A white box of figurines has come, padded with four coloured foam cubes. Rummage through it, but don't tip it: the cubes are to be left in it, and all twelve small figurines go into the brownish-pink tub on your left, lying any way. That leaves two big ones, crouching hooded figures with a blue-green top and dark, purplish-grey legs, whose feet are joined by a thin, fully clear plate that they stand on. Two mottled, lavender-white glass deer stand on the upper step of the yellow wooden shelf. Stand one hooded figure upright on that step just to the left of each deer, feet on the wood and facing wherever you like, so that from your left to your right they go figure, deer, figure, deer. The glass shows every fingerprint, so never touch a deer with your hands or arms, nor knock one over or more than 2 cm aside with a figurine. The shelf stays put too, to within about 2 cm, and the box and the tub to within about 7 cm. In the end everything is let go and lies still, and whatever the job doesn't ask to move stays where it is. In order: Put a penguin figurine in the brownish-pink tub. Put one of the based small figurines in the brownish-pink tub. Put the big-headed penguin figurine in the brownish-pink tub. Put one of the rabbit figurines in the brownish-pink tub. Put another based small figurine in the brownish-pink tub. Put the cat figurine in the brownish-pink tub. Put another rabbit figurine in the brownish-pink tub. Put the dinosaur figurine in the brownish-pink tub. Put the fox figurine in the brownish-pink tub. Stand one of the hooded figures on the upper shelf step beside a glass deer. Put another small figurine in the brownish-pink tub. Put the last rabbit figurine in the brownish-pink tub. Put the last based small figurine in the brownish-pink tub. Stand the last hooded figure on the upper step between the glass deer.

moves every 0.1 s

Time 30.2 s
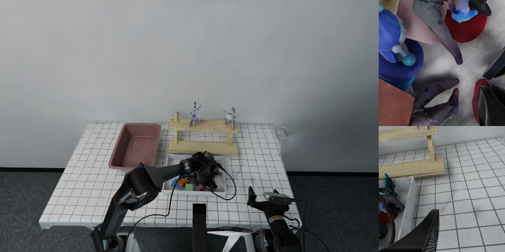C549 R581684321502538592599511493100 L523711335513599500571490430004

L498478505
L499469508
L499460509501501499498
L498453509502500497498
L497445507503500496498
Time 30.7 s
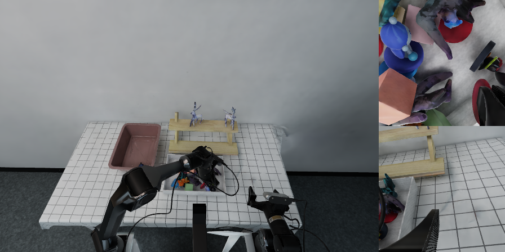C549 R581684321502538592599511493100 L524701336514599500570490429004

L496441506503500495498
L496449505503500496498
L496459504503500497498
L496474503
L496485504
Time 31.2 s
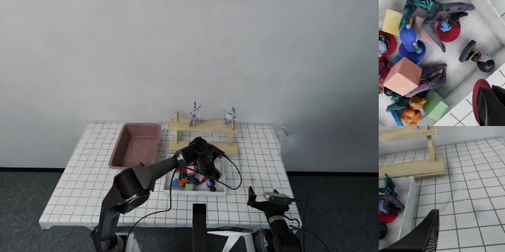C549 R581684321502538592599511493100 L524687336517598502570489429004

L497490505
L497490505
L497490505
L497491505
L497492504
L498494503
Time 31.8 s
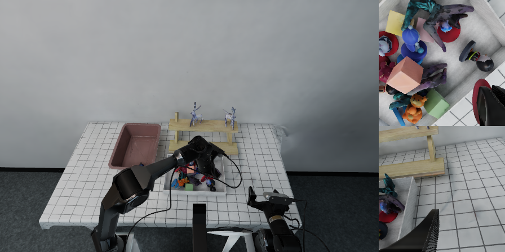C549 R581684321502538592599511493100 L524685337518598502570489429004

L499497501
hold
hold
hold
L494500507500499500498
L488500515500497500498
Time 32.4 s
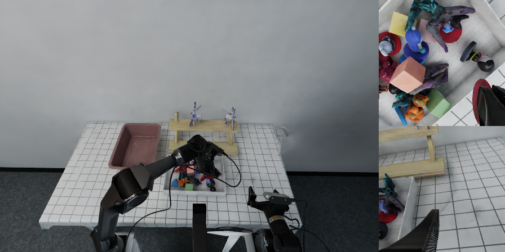C549 R581684321502538592599511493100 L523684338518598503570489430004

L474500529501494501498
L462501540502492502498
L449502547502489503498
L440503550502488503498
L434503549502488503498
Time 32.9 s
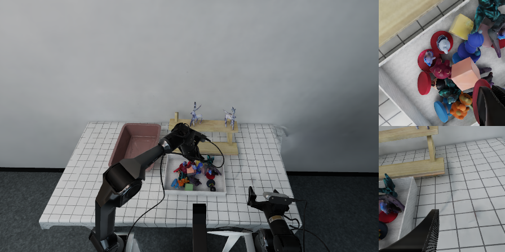C549 R581684321502538592599511493100 L504683355515599508580492440004

L431502546502488503498
L429502542502488504498
L427502538502488504498
L425502532502488504498
L423502527501488504498
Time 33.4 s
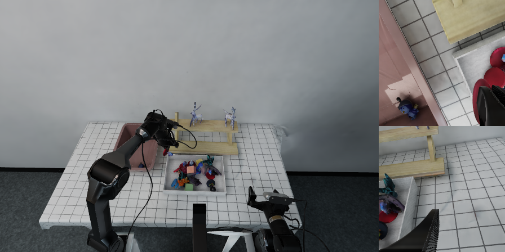C549 R581684321502538592599511493100 L473683372508599512590498456004

L422502522501488504498
L422503518501488504498
L434515512498490503498
L447526508496492503498
L469543504492495503498
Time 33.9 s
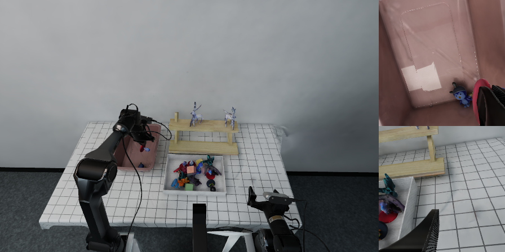C549 R581684321502538592599511493100 L445686378502599511596502472004

L485559502489498502498
L496561500489500502498
L499556500491500501498
L501544500495500500498
L501535501
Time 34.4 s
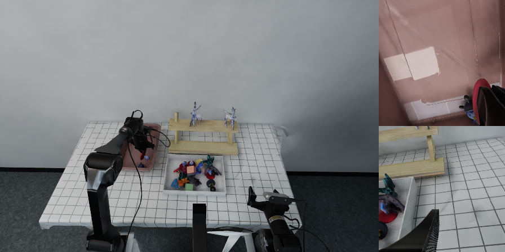C549 R581684321502538592599511493100 L443705377500600500596500472004

L501523500
L501515500
L501510500499500500515
L501508499499500500515
L501508499499500500510
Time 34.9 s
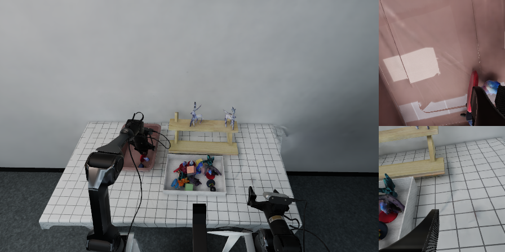C549 R581684321502538592599511493100 L443708378500600500596500472017

L501508499
L501507499
L500505499
L500503499
hold
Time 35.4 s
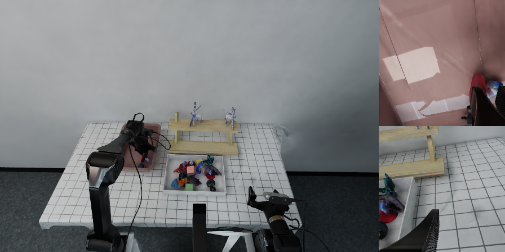C549 R581684321502538592599511493100 L443710377499600499596500472017

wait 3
L500490500
L500480500
L500459501504500500500
L500440501508500499500
L509435500510500498500
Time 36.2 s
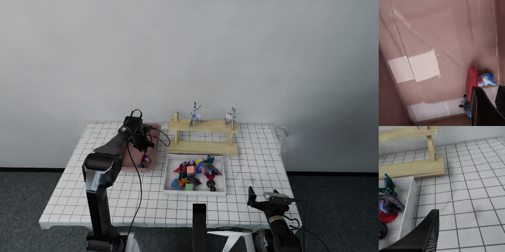C549 R581684321502538592599511493100 L443699378500600504596501472017

L517439499510499497500
L540457495507497495505
L561472491504495494505
L577485485500494492506
L584492480498493491500
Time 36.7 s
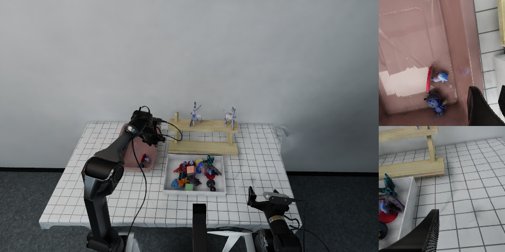C549 R581684321502538592599511493100 L462686377505599512597498476024

L585496474496492491506
L584499469495492492505
L581501463494492493506
L578500459493492493500
L575500454493492493506
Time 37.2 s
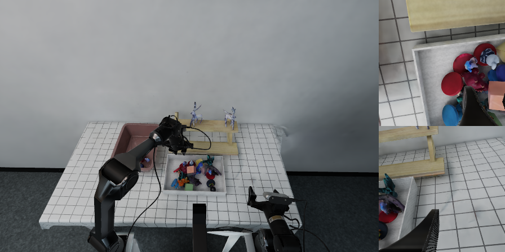C549 R581684321502538592599511493100 L496687364514599508598488485033

L572500450492492494500
L569500444492492495506
L566499440491492495500
L557502442491493496500
L550504444492494497500
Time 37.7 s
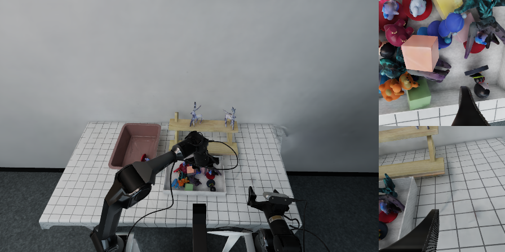C549 R581684321502538592599511493100 L523689342519598501598481495040

L534509459494495499500
L522513473495496501500
L511508487497497500500
L506503496
L504498499
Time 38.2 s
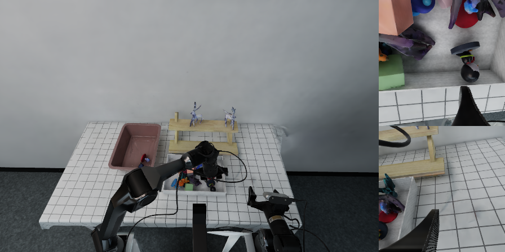C549 R581684321502538592599511493100 L530693333517598496598482499040

L503497499
L503498499
L502498499
L502498499
L502498500
L501498500
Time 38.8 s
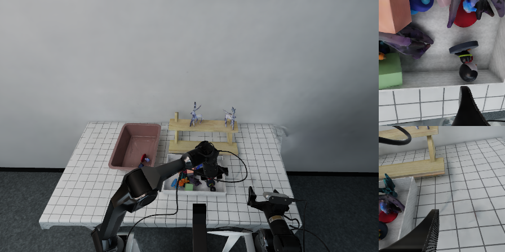C549 R581684321502538592599511493100 L530693333518598496598482501040

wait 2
L502509499499501502506
L503519498498501504506
L504536496496500506500
L504548493495500508500
L503544494497500506500
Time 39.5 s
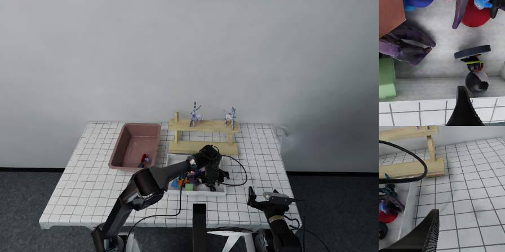C549 R581684321502538592599511493100 L531703332513599492599488501045

L504534496
L503525498
L502522498
L500516498
L499510498
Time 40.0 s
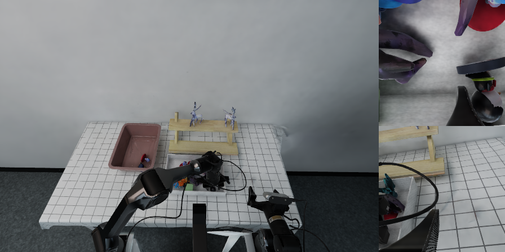C549 R581684321502538592599511493100 L533712332512599492599488502045

L498506498500501501460
L498504498500501501460
L498504498500501501469
L498504497500501501475
L497503498500501501475
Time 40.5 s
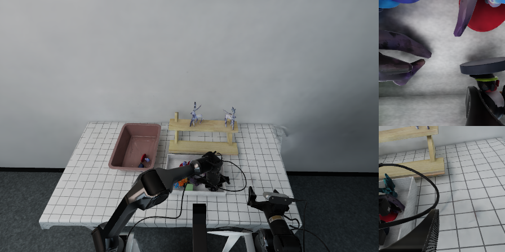C549 R581684321502538592599511493100 L533712331513599492599488502026

L497503498499501501475
L497495498
L497488498
L497478498
L498469499
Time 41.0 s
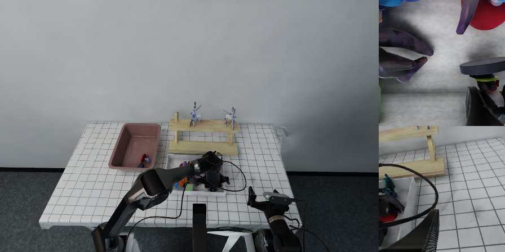C549 R581684321502538592599511493100 L533711331511599491599489501026

L500458500502500497490
L501451501503500495490
L501445501505500492490
L501442501506500490490
L501450501506500491490
